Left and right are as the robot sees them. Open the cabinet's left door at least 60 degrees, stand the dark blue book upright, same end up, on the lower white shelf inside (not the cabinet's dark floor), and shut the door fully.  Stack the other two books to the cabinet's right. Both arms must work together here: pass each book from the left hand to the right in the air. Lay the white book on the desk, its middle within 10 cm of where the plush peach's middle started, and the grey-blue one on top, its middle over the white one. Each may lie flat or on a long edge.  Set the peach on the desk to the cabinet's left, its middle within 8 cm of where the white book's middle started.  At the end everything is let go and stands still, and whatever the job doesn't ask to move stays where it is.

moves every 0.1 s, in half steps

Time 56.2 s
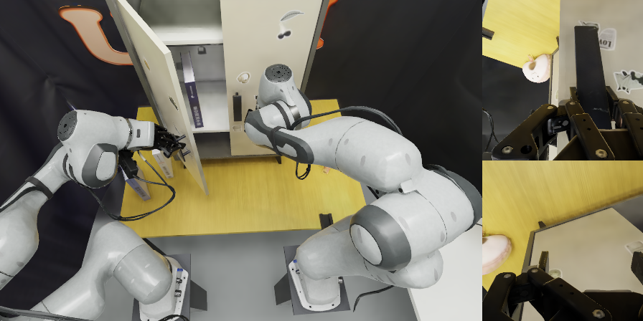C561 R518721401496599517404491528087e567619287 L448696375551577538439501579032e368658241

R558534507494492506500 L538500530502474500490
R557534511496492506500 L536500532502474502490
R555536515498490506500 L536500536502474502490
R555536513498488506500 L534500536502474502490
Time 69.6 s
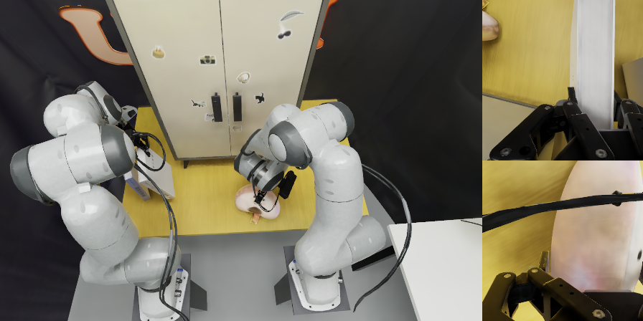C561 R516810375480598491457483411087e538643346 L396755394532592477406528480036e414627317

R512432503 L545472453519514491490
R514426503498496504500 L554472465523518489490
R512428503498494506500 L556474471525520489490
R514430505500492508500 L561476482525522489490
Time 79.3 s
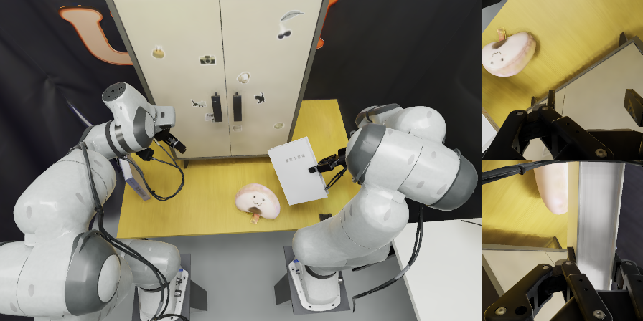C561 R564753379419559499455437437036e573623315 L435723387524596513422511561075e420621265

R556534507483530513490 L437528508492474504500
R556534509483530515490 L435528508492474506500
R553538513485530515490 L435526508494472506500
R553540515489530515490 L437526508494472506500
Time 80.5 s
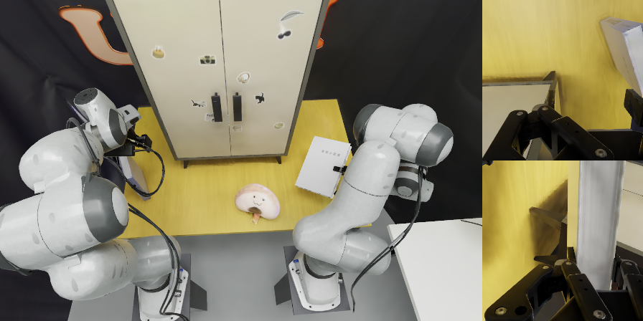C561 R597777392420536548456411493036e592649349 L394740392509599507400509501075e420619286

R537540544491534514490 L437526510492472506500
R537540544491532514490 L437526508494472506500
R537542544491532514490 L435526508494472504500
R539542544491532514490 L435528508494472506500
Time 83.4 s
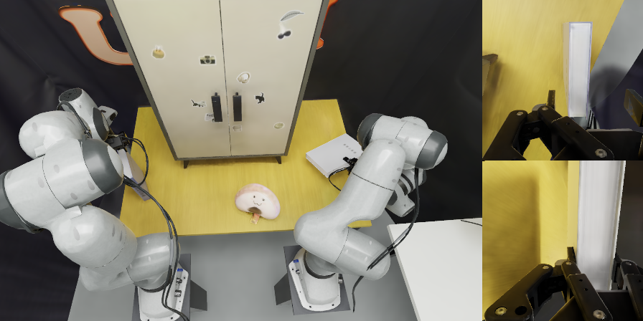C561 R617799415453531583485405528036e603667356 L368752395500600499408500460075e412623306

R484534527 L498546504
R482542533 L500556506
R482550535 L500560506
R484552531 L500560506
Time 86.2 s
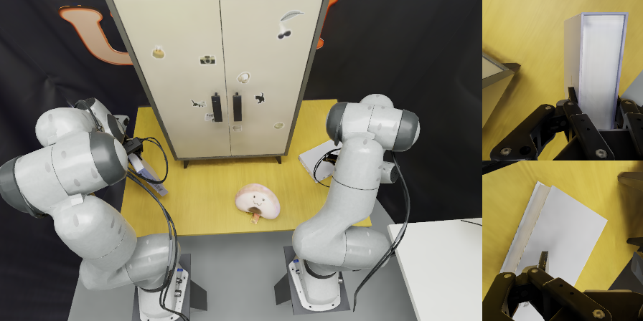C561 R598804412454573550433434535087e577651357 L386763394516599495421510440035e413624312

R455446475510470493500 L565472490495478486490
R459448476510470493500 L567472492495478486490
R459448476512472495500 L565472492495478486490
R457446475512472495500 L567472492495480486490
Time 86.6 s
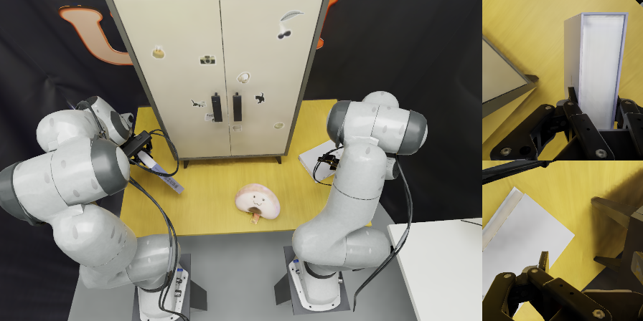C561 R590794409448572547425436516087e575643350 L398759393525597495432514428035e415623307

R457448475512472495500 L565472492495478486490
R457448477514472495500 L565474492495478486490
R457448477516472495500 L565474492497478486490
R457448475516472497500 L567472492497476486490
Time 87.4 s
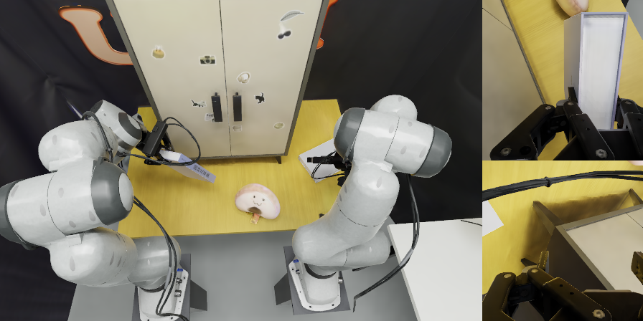C561 R570771401433563539426443465087e571628329 L426748389546589503468520407035e420620293

R459450480518472499500 L565474490501472488490
R455448477520472499500 L565474490501472490490
R455448477520472499500 L565472490499474490490
R457450477518472499500 L563472488499476490490
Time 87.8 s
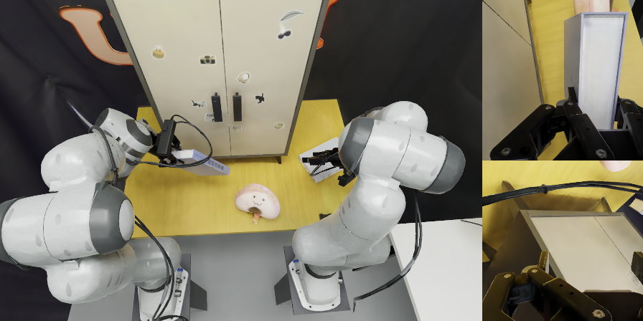C561 R561760397425558533436451442087e571623319 L439743387552585511488520403035e423619283

R457450479518472497500 L563472492497480490490
R455448479518472495500 L565474490497482490490
R455450477516472495488 L565474490495486490490
R457452477516470495488 L563474490497488490490
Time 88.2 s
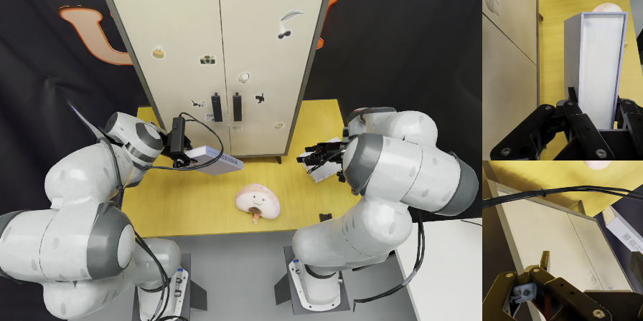C561 R552749394421556524449462423080e570620307 L453738384556581515502517401035e424619276

R457452479516470493490 L565474490495492490490
R457452479516470493500 L565472490493494488490
R455450477517470491500 L565472490491496487490
R457452477515470491500 L565470492493498488490
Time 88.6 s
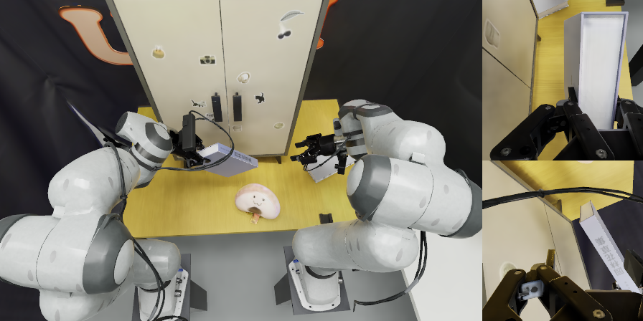C561 R542738390420558514467475409075e569619296 L466733382562577512507511401035e425620273

R457452477515470489500 L567472492493500490490
R455452479515470489500 L565472490491500487490
R457452481515470487500 L563472492491500487490
R461458482513474489500 L556474493493500490490
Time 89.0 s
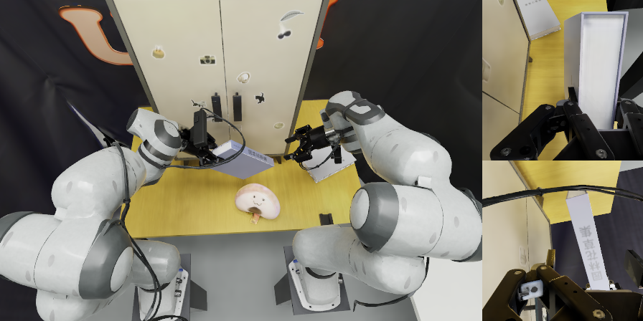C561 R533728387423564503486489402075e569620285 L479728380568573508507504400035e425620273

R477474489506484492500 L538484496494500494490
R483480489504486494500 L522488497
R483480491506484494500 L514492499498500496490
R479476491506486494500 L518490499
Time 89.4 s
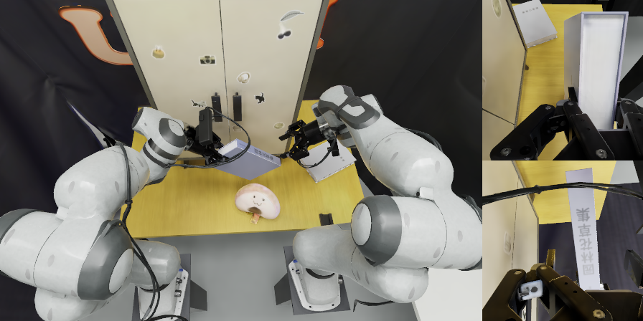C561 R529723385426567498496494400075e569620281 L483726379570572506507502400035e425620273

R485482491506490494500 L516492499498500496490
R490490491504492496500 L512492499
R492492494502492496500 L508494500
R492492494502492498500 L506496500
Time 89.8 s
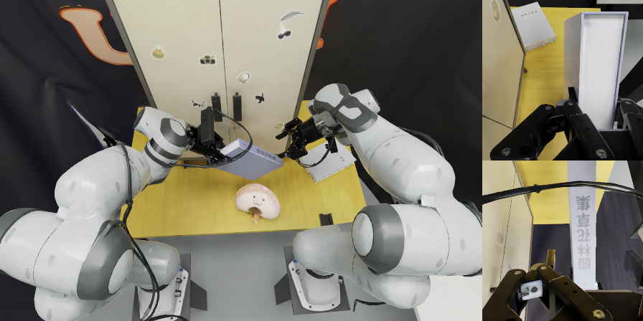C561 R526720384428569496503497400075e569621278 L485725379570571506507501400035e425620273

R490490495502494498500 L504496500
R490490493504494496500 L502496500
R492490494504494496500 L502496500
R496494496 L502496500
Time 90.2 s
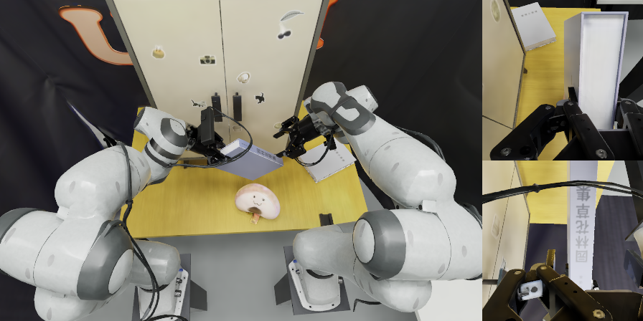C561 R524717383429570495507500400075e569621277 L485725379571571506508501400035e425620273

L502496500
R500504498
hold
hold
hold
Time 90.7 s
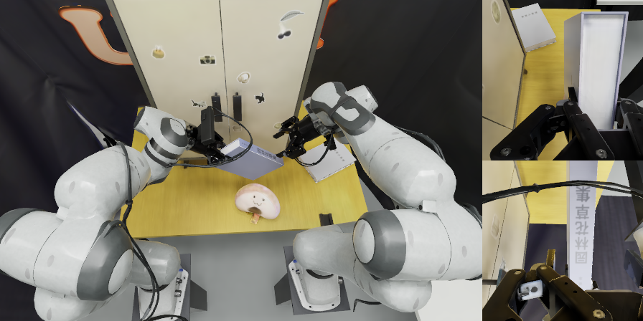C561 R524718383429571495507500400075e569621277 L485725379571570506508501400035e425620273

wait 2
R492510500
R482520497
R468534498
R462538498
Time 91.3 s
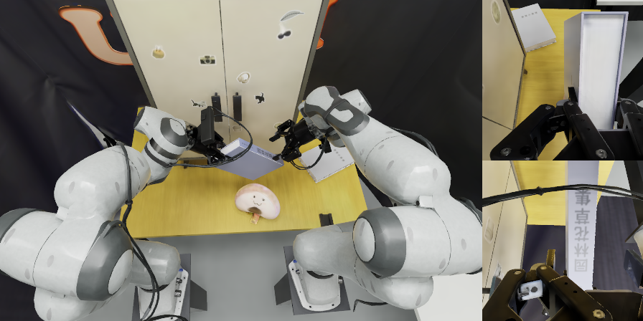C561 R520723382430571494508499400075e569621279 L485725379571570506508501400035e425620273

R474528500
R478520501
R480516501
R476522499
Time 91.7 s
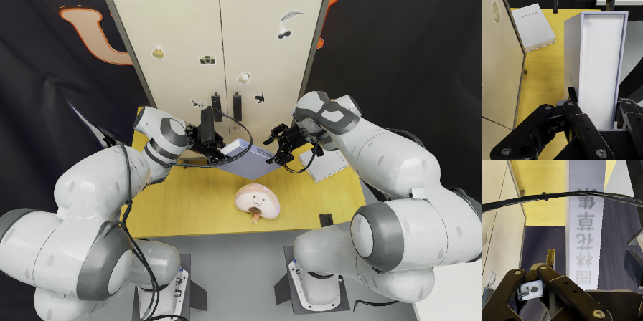C561 R515727382430571494508500400075e568620282 L485725379571570506508501400035e425620273

R482520501
R486512501
R488510501
R488510501
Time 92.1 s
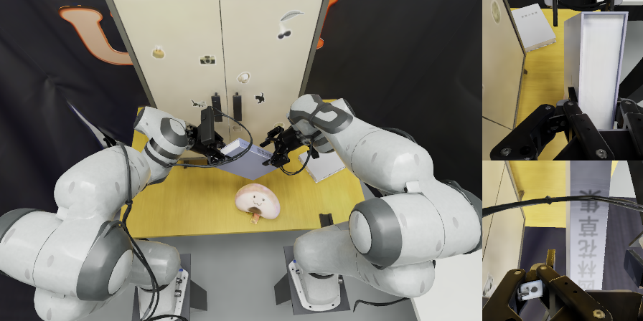C561 R513730381430571494508500400075e568620284 L485725379571570506508501400035e425620273

R488510501
R488510501
R492506502502500500460
R496504502502500500460
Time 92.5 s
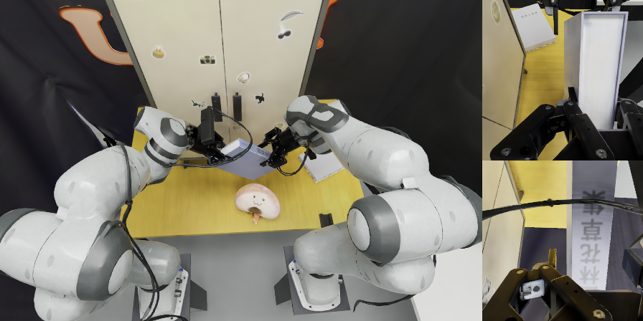C561 R511732382430571494508500400067e567620286 L485725379571570506508501400035e425620273

R498500500500500500460
R498500500500500500460
R498500500500500500460
R498502500500500500460
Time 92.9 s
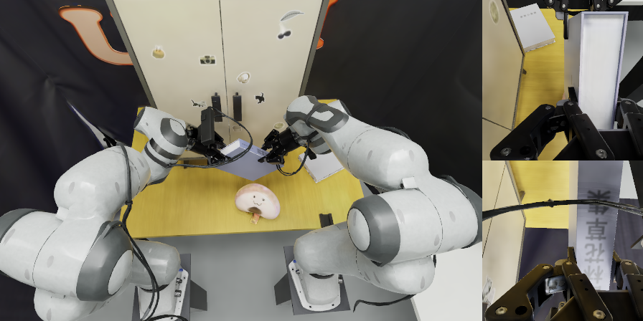C561 R511732382430571495508500400035e567620286 L485725379571570505507500400035e425620273

R496500498500500500464
R498500498500500500464
R498500498500500500464
hold
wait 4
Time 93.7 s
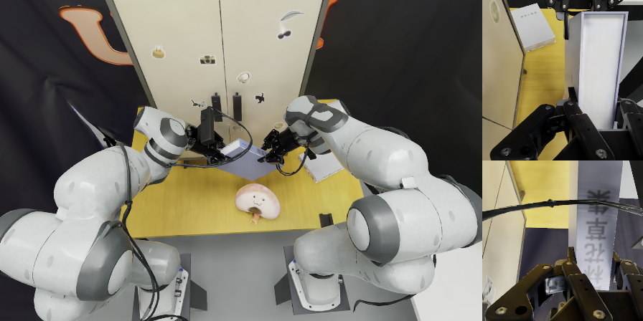C561 R511732382430571495508500400035e567620286 L485725379571570505507500400035e425620273

L502500502500500500540
L500500502500500500540
L500498502500500500540
L500502498498500500531
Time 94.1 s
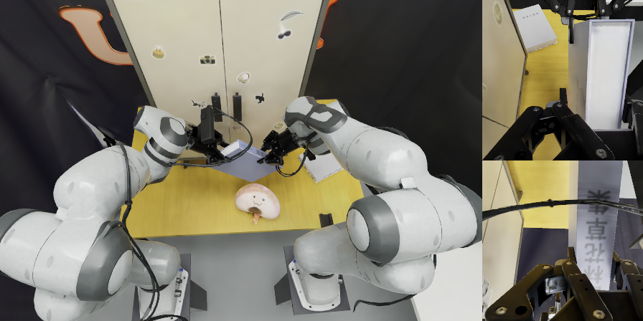C561 R510732381430571494508500400035e567620286 L485724380571570506508501400058e425620273

R502496506 L490496495498500500522
R502498504 L480484495500502500513
R516500503 L462466494500502502517
R530500504 L453458489498502504513
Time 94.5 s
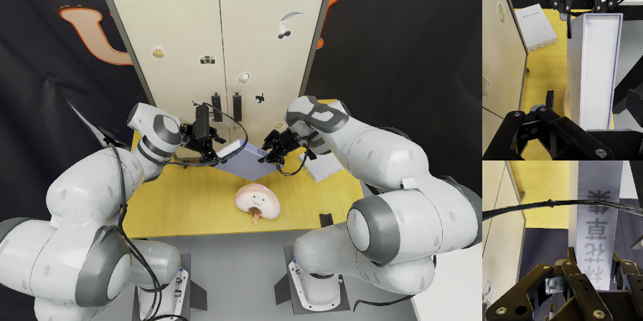C561 R512732382430571495507500400035e567620286 L480720379570571506507501400083e424620270

R552504503496502502490 L479490491495502510509
R562504502492504504490 L510526493495504516500
R568512500486510505490 L532548496495504518500
R566516500482512505490 L528542500497502516500
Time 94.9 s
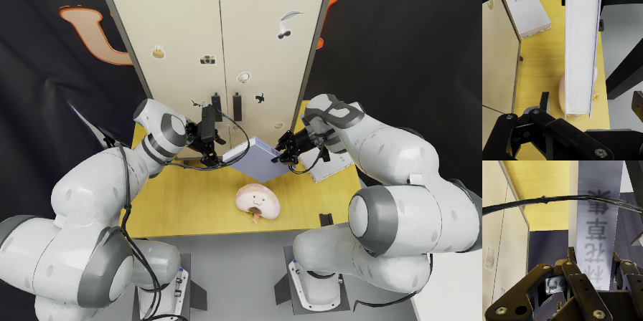C561 R525734382427569494501493400035e568620288 L482724378563578502505498400088e425620271

R564524498478516507490 L522538499497502514500
R562524500473520508490 L526542498497502512500
R562526498473522508490 L528542500497504512500
R562526498473520508490 L526542500497502514500
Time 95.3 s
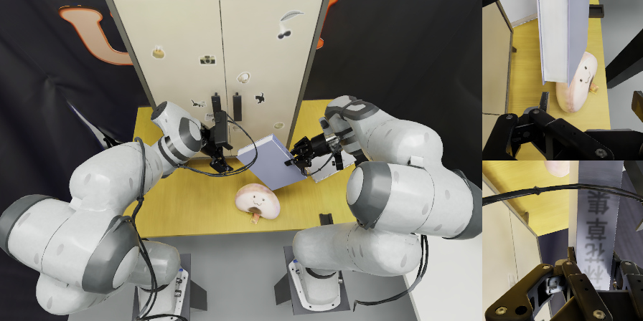C561 R538739381423563494486474404035e569619296 L488733377556583499503497400088e428619278

R562524498473520508490 L526540500497502514500
R562526496471520508490 L528540500497504514500
R562526498471522508490 L526542500497506514500
R560526498473522510490 L526540502497506514500
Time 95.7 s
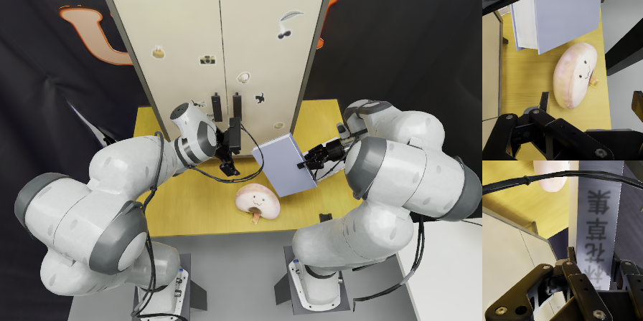C561 R551745381418557496473454415035e571621307 L494741377548588496500495400088e430619287

R562526500475522511490 L526540500499506516500
R560526500475524511490 L526540500499506516500
R558526503477526511490 L528540500499508516500
R558526503479528513490 L526542502499510516500
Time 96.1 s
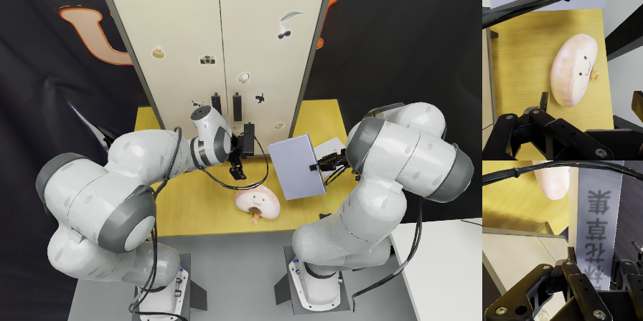C561 R564750381413550503462438432035e574624319 L500750377537593493495494400088e433621296

R558528505481530513490 L524542501499510518500
R556528507483530513490 L526540500499510518500
R552526509485530513490 L526540500501512518500
R549526511487532513490 L524540501501512518500
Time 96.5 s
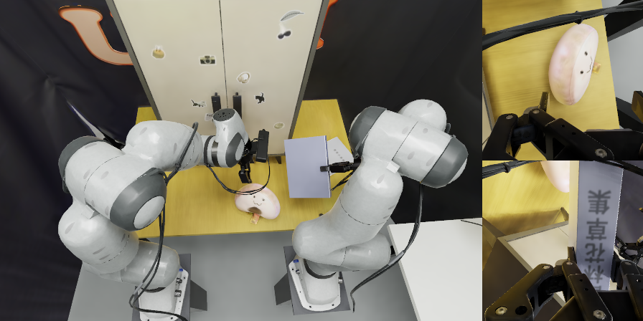C561 R576756382412543518454427450035e580629329 L505759376525596490487493401088e436624307

R547528513487532511490 L524542501501514518500
R547530515487532511490 L524540503501516518500
R545530519489532513490 L524540503499516520500
R547532523489532513490 L522540501499516522500
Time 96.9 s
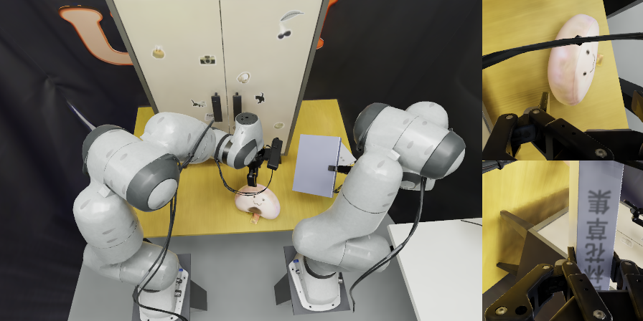C561 R587763385415538536450419469035e585635337 L511767376510599488476491403088e441629318

R544534527489532513490 L524540503501516522500
R544534533489532515490 L524540503503516520500
R542536537489532515490 L522538503501518520500
R542540537489532515490 L522538503501518520500
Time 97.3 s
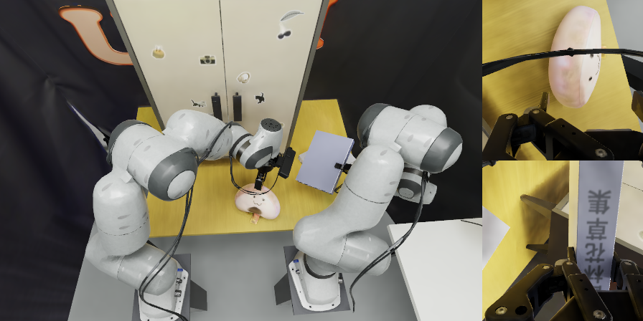C561 R596770392423534554454412489035e591643343 L516776376495599488465487407088e449636325

R540538540487530515490 L522536505501514520500
R538538542489530515490 L520532505501514518500
R539538544489530515490 L514524505501512514500
R540538542489530517490 L510518505501508512500
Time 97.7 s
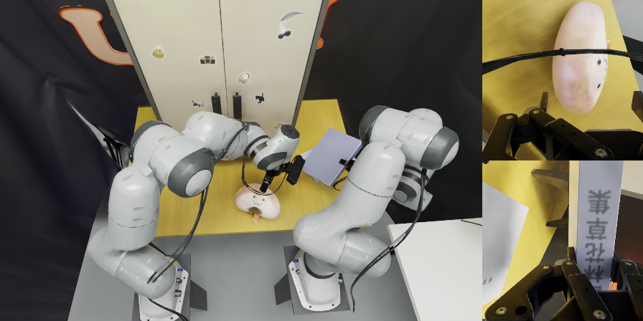C561 R605778401433531568464407507035e596650348 L521782376483598490458483411088e456642330

R540538542489530515490 L502510504502504506500
R536536540491528514490 L498502504
R521526525494518508490 L494498504
R517520519496514508490 L494498502
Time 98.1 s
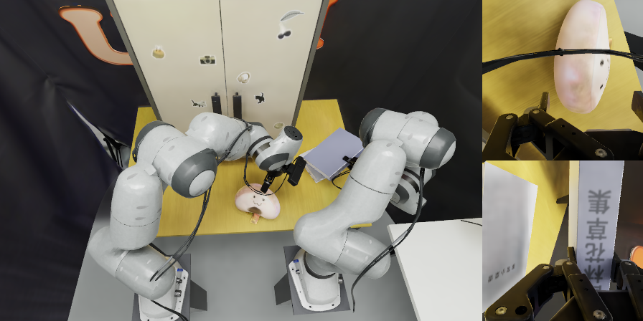C561 R611784407442530576473405517035e599655351 L521783376481598490457483411088e458644330

R521518519494514508490
R519520519496514508490
R513518517496510506490
R509514513496508504490
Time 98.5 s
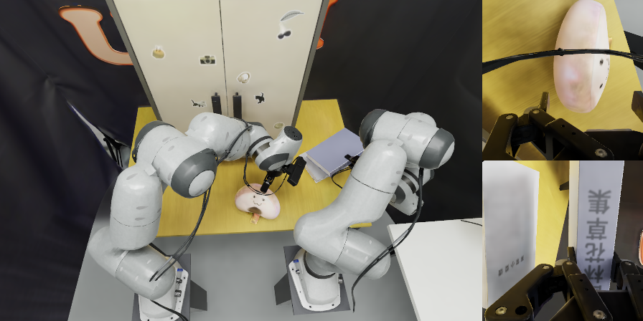C561 R615787411449530581480405523035e600657352 L521783376481598490457483411088e458643330

R510512509496506504490
R508510508498506504490
R508512508498506504490
R508512508498508504490
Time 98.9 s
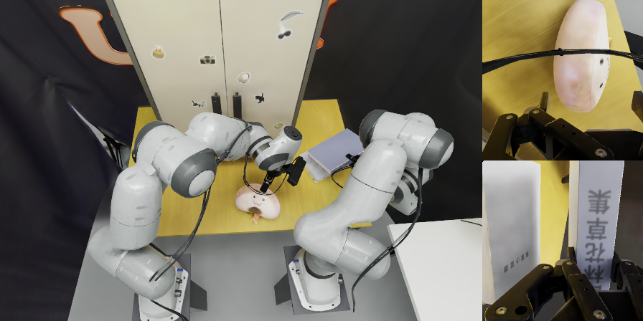C561 R617789413452531582483405526035e600658353 L521783376481598491457483411088e458643330

R506510508498506504490
R502506504
R500504502
hold
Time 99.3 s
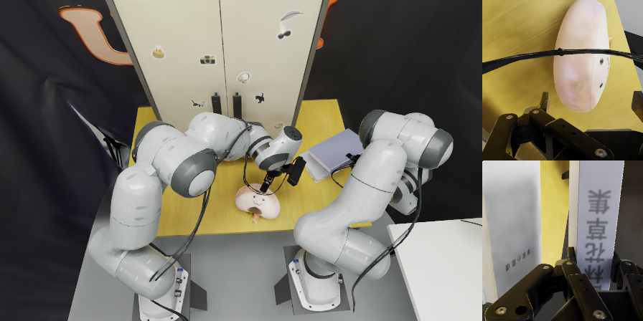C561 R618790414453531583485405527035e600659353 L521783376481598491457483411088e458644330

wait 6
L496514498
L492528496
L486552495
L484566497
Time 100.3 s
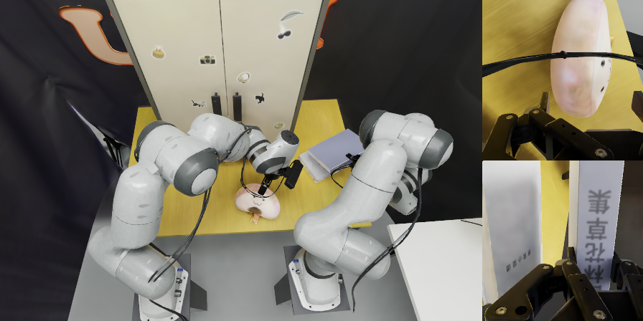C561 R618790414453531583485405527035e601659353 L518790375481598490457483412088e459646332

L486566495
L490560495
L490554497
L490552497
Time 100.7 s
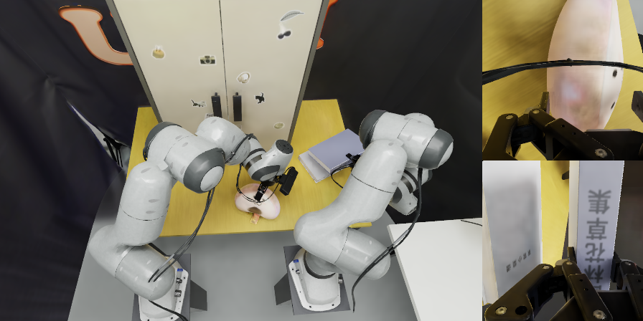C561 R618790414453531583485405527035e601659353 L516801374481598490457483412088e461651336

L496532500
L498526500
L498524500
L496532500
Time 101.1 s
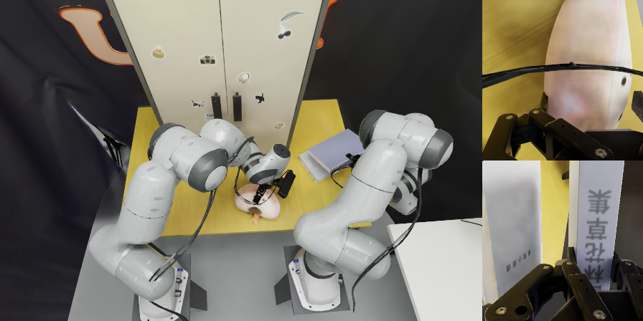C561 R618790414453531583485405527035e601659353 L514808373481598490457483412088e463654338

L498526500
L500516502
L500514502
L500518500
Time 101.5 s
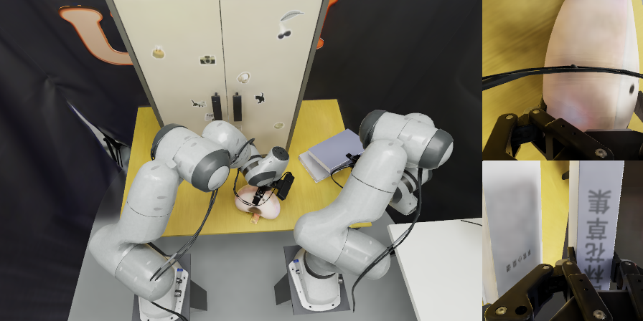C561 R618790414453531583485405527035e601659353 L513811373481598490457483412088e464657339

L498518502
L498516502
L500510502500502502460
L502508502500502502460
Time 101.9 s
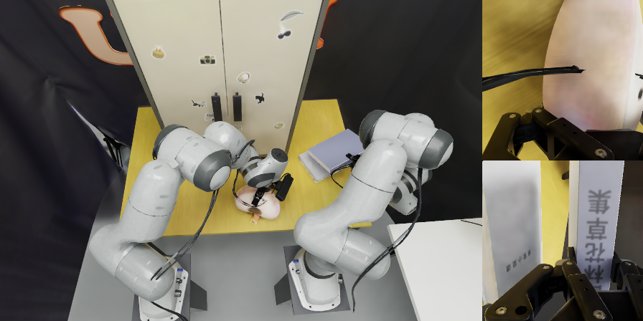C561 R618790414453531583485405527035e601659353 L513814373481598490456483412080e465658339

L502504502500500500460
L500504500500500500460
L500506500500500500460
L500506500500500500460
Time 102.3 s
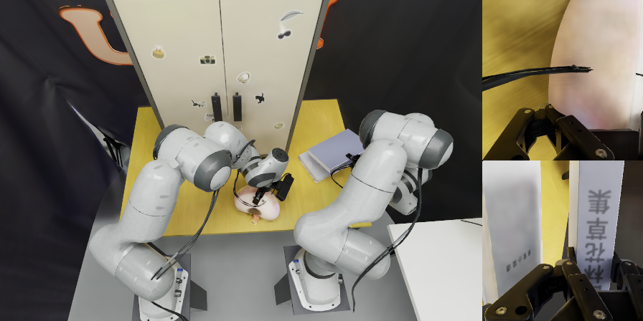C561 R618790414453531583485405527035e601659353 L513814373481598490456483412065e465658339

L500508500500500500460
L500508500500500500460
L500508500
L498508500
L498508500
L498508500
L498508500
L500508500
L500508500
L498508500
L498508500
L500508500
R496510508 L498494500
R491518515 L498480500
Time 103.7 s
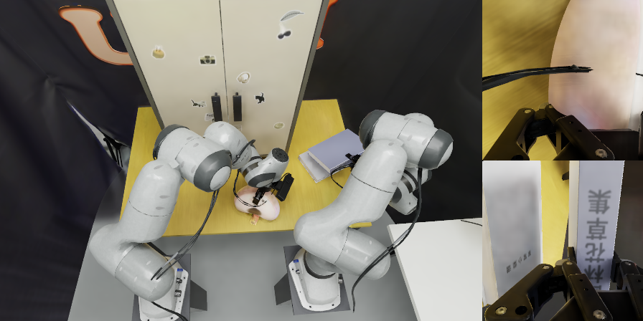C561 R617791414453531583485405527035e601660354 L513813373481598490456483412065e464657339

R484538531 L478460503502494500490
R480552539 L458446502500490500490
R482548537 L456452501500490498490
R488546527 L450474501500490498490
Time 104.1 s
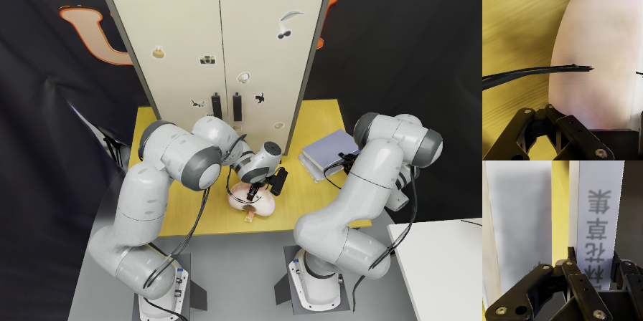C561 R613800421453531583486405527035e601668358 L505804374482598490462484409065e458649336

R495542520 L444490501502486498490
R495548518 L434494502502484496490
R495540512 L436490506502486496490
R500528506 L436492504502486496490
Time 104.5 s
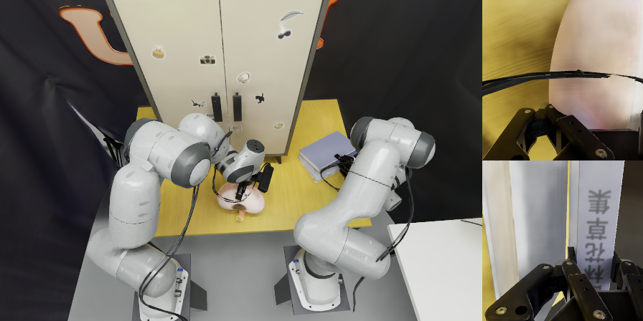C561 R611809424453531583486405527035e602675361 L492802375485598490472485405065e452644335

R504512500500502498540 L438494502502486498490
R504508500500502498540 L436494504502486496490
R502508500494500496540 L434494506502486498490
R498508502488500493540 L434494506502486496490
